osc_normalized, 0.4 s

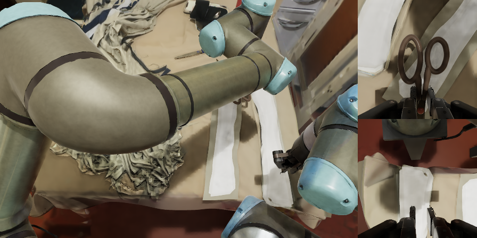R 230 -299 127, 0 0 -100, 5 100 0, 19. L 554 -206 62, 0 0 -100, -39 92 1, 18. Camera 41 -2 751, 47 -3 -88, -3 -100 2

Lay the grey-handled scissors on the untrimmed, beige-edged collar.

[0.000, 0.000, 0.000, 0.000, 0.000, 0.000, 0.56, -0.425, 0.127, -0.028, -0.001, -0.002, -0.632, 1.00]
